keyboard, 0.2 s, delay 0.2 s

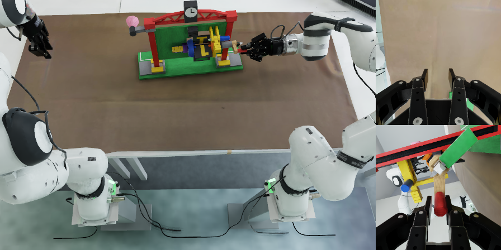R 234 911 776, -99 1 -12, 4 97 -24, 22. L -515 770 652, 0 100 0, -9 0 100, 39. Camera 1089, -1 91 42, 100 1 0

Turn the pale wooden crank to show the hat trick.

-
